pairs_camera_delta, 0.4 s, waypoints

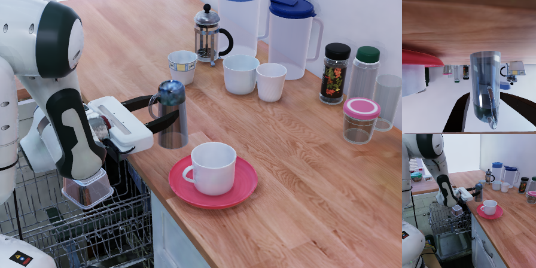R -86 -61 1346, 83 -33 45, -56 -47 68, 77. Camera 798, 0 -83 -55

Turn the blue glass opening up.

position x=+14 y=+3 z=+15 rotation rx=-1.2 ry=-0.4 rz=+0.6 grip=+1
